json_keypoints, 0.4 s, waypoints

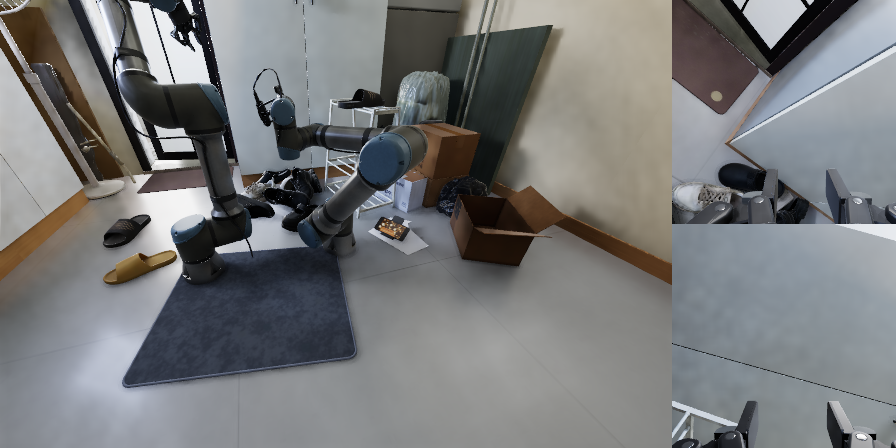R 296 -130 563, 99 -12 -4, 7 26 96, 52. L 552 181 767, 68 -17 -71, 40 -73 56, 39. Camera -847 3 700, 80 -25 -54, -30 -95 0
{"right": {"points": [177.1, -116.3, 567.9, 293.7, -139.7, 528.4, 298.6, -121.0, 598.2]}, "left": {"points": [469.9, 200.9, 852.5, 563.7, 159.4, 783.7, 540.3, 202.0, 750.9]}}

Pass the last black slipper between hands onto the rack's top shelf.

{"right": {"points": [177.4, -116.1, 567.6, 294.0, -139.4, 528.3, 298.9, -120.7, 597.6]}, "left": {"points": [570.8, 298.6, 726.5, 649.4, 286.7, 632.1, 600.8, 306.2, 607.0]}}
